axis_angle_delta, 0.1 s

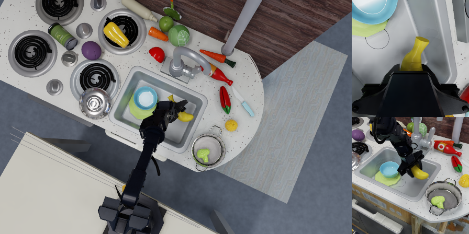R 341 29 73, 29 -13 -95, 88 -34 32, 31. Camera 243 -9 905, 10 4 -99, 43 -90 0

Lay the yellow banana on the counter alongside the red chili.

position: 1.4 -3.1 4.2; rotation: -0.01 -0.10 -0.99 19.4; gripper: 0.0
